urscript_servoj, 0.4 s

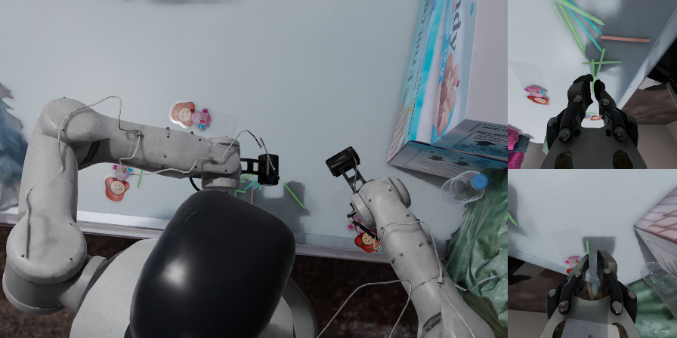R joints -38 -46 10 -87 -44 -3 60, 395 -212 53, 17 4 -98, 81 -57 12, 14. L joints 31 -64 9 -89 34 7 -65, 290 100 47, 0 0 -100, -91 -41 0, 2. Camera 111 -56 1737, 14 6 -99, 41 -91 0
servoj([-0.6644, -0.8040, 0.1825, -1.5204, -0.7608, -0.0517, 1.0501]) # right
rq_move(226) # right
servoj([0.5357, -1.1176, 0.1547, -1.5571, 0.5996, 0.1191, -1.1275]) # left
rq_move(250) # left

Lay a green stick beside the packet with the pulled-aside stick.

servoj([-0.6651, -0.8467, 0.1729, -1.5297, -0.7606, -0.0324, 1.0932]) # right
rq_move(225) # right
servoj([0.5677, -1.0397, 0.1234, -1.6194, 0.5681, 0.2482, -1.1197]) # left
rq_move(255) # left
